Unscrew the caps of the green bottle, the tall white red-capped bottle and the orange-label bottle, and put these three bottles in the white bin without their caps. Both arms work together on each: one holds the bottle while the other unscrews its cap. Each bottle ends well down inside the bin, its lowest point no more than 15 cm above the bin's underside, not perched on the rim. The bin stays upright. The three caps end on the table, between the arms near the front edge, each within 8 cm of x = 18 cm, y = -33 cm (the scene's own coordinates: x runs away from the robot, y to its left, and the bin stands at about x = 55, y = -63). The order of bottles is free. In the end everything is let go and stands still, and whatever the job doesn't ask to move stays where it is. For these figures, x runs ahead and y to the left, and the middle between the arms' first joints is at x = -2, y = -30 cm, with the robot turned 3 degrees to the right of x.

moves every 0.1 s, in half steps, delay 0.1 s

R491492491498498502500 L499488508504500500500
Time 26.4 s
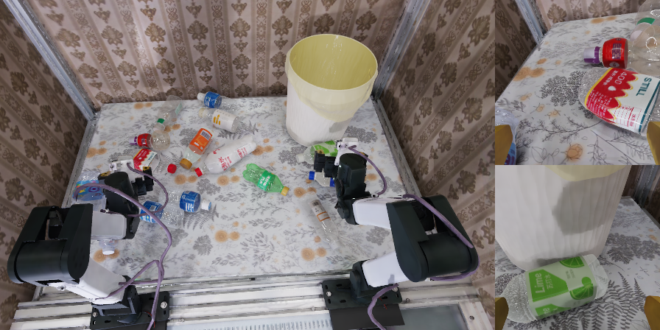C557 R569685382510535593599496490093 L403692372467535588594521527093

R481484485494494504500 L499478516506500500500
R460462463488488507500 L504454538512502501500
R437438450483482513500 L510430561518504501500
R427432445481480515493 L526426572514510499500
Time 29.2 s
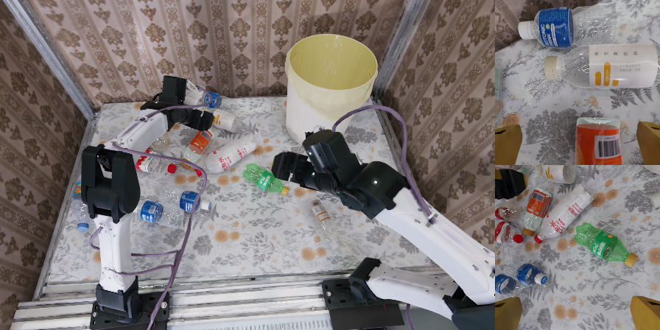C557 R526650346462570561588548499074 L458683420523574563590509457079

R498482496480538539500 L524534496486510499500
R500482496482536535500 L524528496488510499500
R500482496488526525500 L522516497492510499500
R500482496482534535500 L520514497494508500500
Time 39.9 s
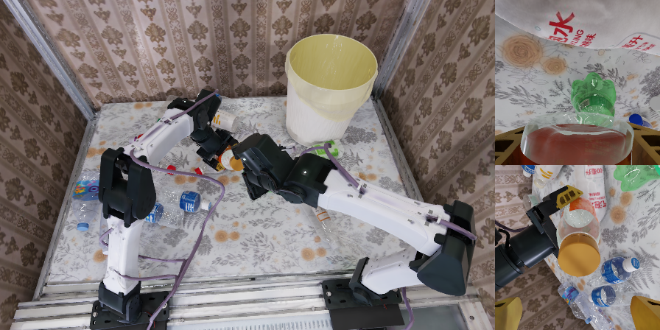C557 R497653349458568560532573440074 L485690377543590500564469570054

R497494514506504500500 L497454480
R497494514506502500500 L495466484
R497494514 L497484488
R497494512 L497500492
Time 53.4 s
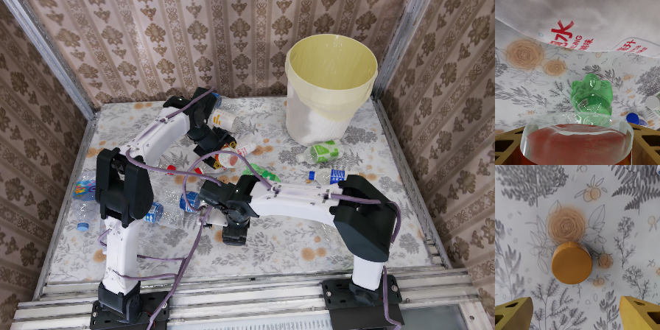C557 R488698325484598510509492599059 L483689378543590502564468570054

R510460539518530539500
R505452544521532543500
R501448548523532544500
R501446550525532544500
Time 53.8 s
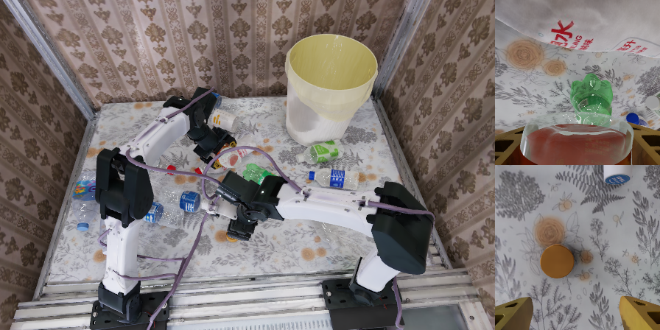C557 R490690328468592520525488596059 L483689378543590502564468570054

R501446554525532546500
R503446554525534546505
R502442556527534546505
R500438556527534548500
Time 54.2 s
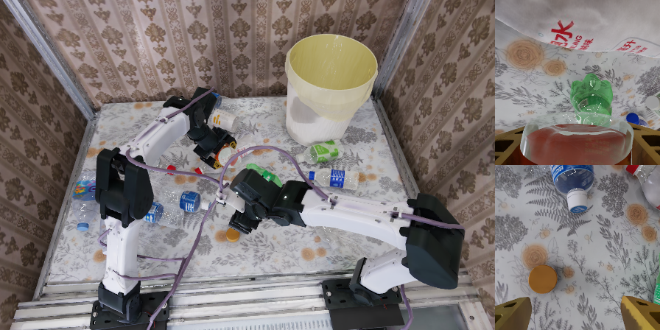C557 R491682332453581534540486590062 L483689378543590502564468570054

R500436556527536548500
R502434558527536548500
R502430558529536550500
R504428558529536550500
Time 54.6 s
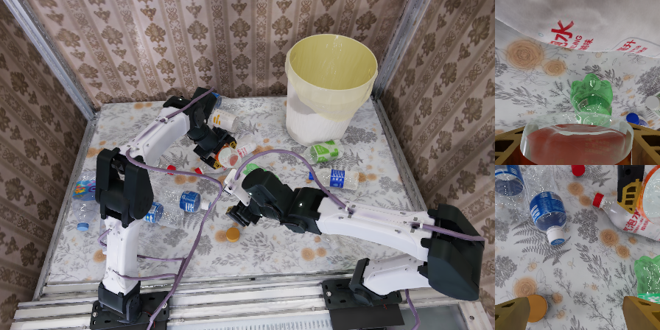C557 R491673337443566549556487582063 L483689378543590502564468570054

R506426559531538552500
R508420559531538552500
R510418557531538554500
R511418555531536552500
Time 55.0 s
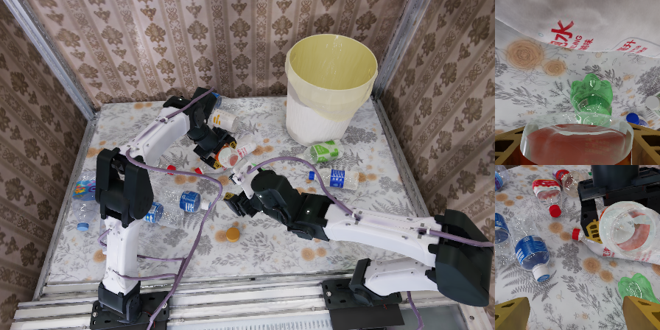C557 R491666342440551562568491573063 L483689378543590502564468570054

R511420553529536552500
R507440553523532542500
R505464552518528529500
R501492548511522517500
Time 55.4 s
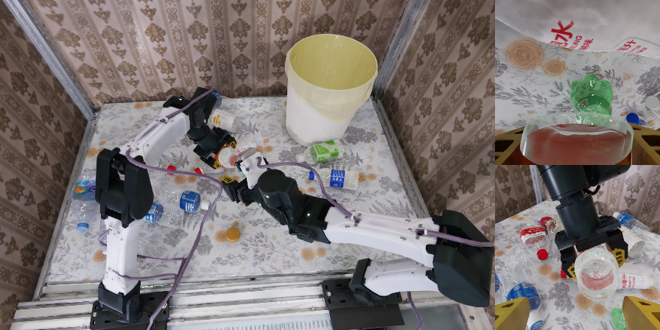C557 R491655349442528576579500561063 L483689378543590502564468570054

R501504540507518510500
R502502534508514506500
R502498534508512506500
R502500534506512504500
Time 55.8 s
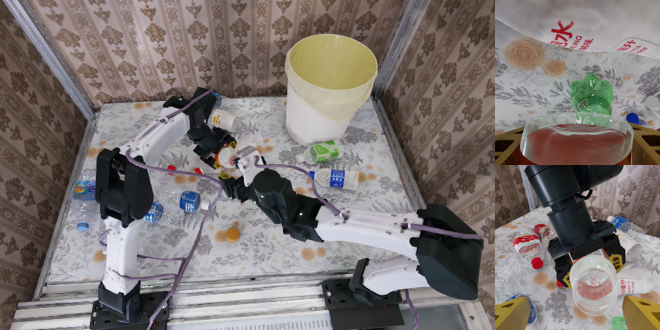C557 R490657352445526579582501557063 L483689378543590502564468570054

R500502534506512504500
R500496530506510504500
R500486528506510506500
R504480526507510508500
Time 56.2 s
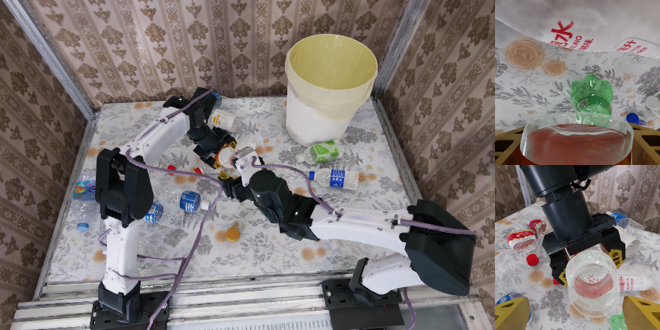C557 R489660354446528580583500556063 L483689378543590502564468570054

R504480524508508506500
R505488522506508506500
R505488522506508506500
R505488522506508504500
R505488522506508504500
R505488522508508504500
R505488520506508504500
R505490520506508504500
R505490520506508504500
R505490520506508504500
R505490520506508504500
R505490520506508504500
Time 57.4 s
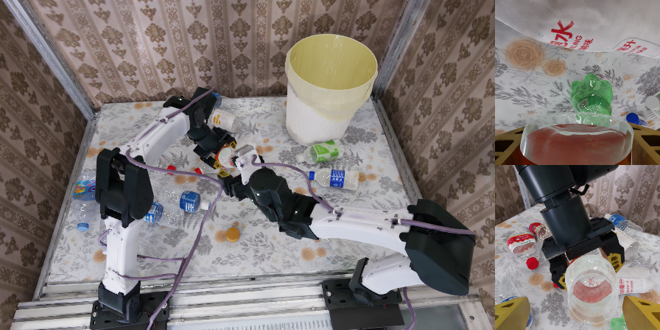C557 R489659354446527580583501555063 L483689378543590502564468570054

R505490518506506504500
R503488514506504504500
R499488508504502504500
R498492504
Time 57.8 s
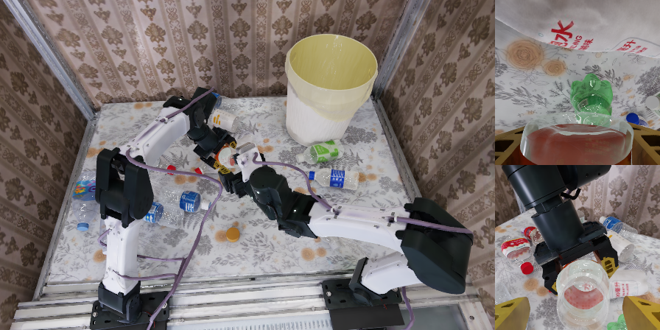C557 R490658357449525582585501553063 L483689378543590502564468570054

R498496502
hold
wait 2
R498500506
R497502510502502498500
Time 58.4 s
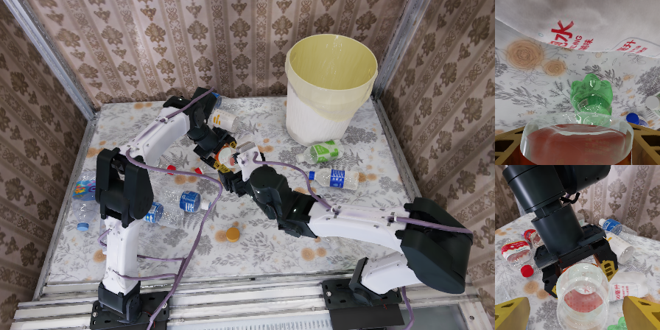C557 R490657357449524582585501553063 L483689378543590502564468570054

R495506518
R492506524500504496500
R492508528
R492508528498504496500
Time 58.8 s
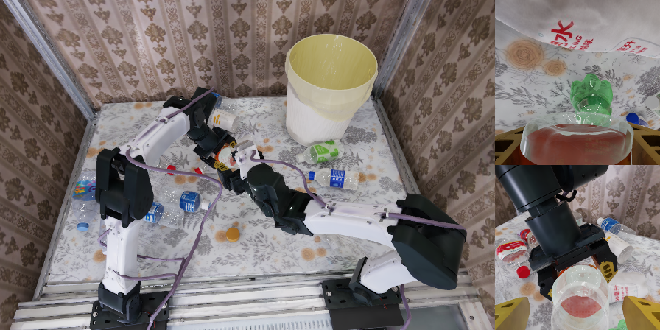C557 R489659360450525583586501551063 L483689378543590502564468570054

R495510522
R495508518498502496500
R497508510
R498506504
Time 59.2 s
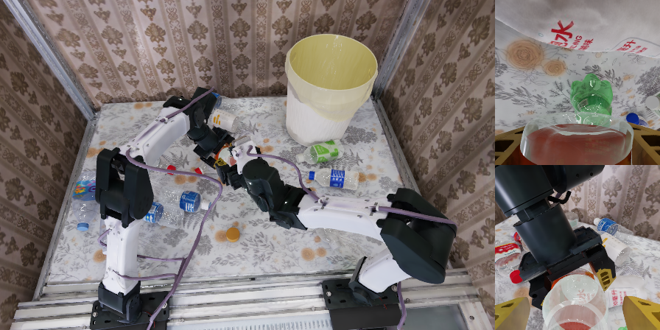C557 R488659363452526584587501549063 L483689378543590502564468570054

R500506500
R500506500
R500506500
R500506500500500496493
R500506500500500496493
R500506500500500496495
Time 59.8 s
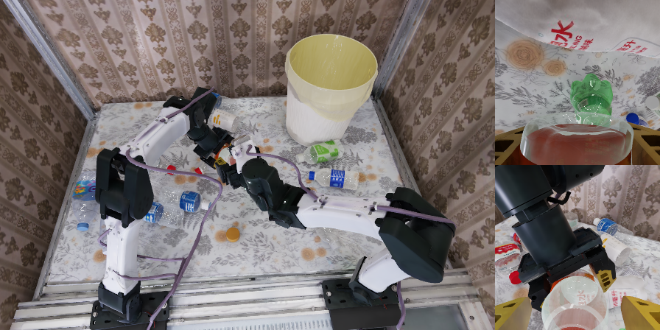C557 R487660364453526584587501549059 L483689378543590502564468570054

R500504500
hold
R500504498
R500504500500498498460
R500504500500498498460
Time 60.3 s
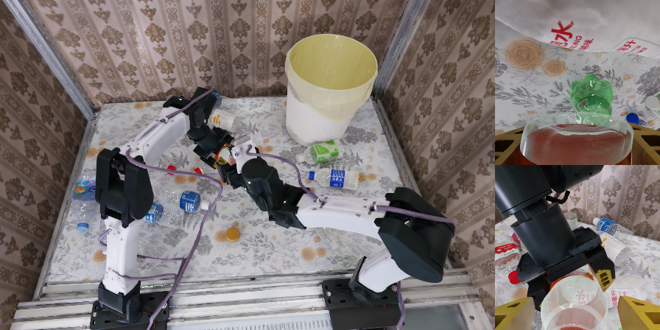C557 R488660364453526584587500549057 L483689378543590502564468570054

R500504500500498498462
R500504500500500496467
R500504500500500496467
R500504500500500498467
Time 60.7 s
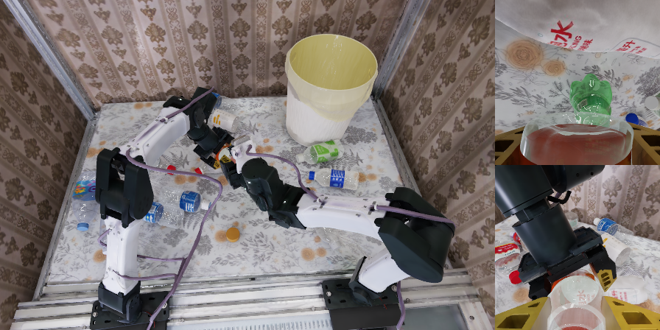C557 R487660364452526584587501549034 L483689378543590502564468570054

R500504500 L500500500500500500539
R500504500 L500500500500500500539
R500504500 L500500498500500500533
L500500500
